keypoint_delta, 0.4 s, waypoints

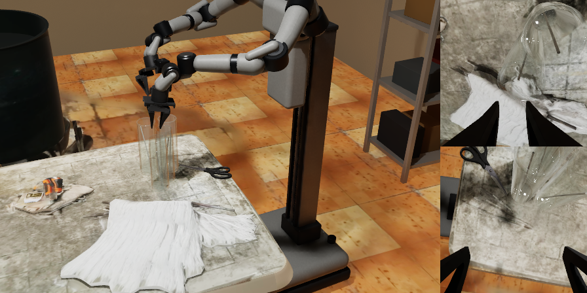R -233 849 1908, 22 87 -44, -84 -5 -54, 90. L -216 859 1644, -16 98 -9, 96 17 22, 26. Base. Camera 1120, 0 50 87, 100 0 0

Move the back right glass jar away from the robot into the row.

R515498432496508580548515512 L527494476481501584439480499
